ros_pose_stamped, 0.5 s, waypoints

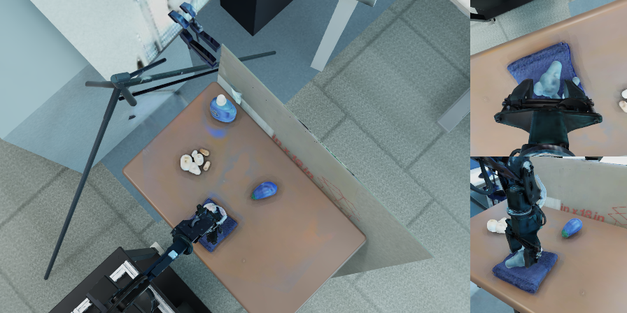R 261 17 43, -1 1 -100, 34 94 0, 45. Camera 290 -56 1185, 12 13 -98, 72 -69 0
pose: {position: {x: 0.2613, y: 0.0167, z: 0.0427}, orientation: {x: -0.170, y: -0.985, z: -0.002, w: 0.004}}
gripper: {position: 0.0448}

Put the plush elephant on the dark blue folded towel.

pose: {position: {x: 0.2628, y: 0.0164, z: 0.0352}, orientation: {x: -0.171, y: -0.985, z: -0.002, w: -0.004}}
gripper: {position: 0.0005}
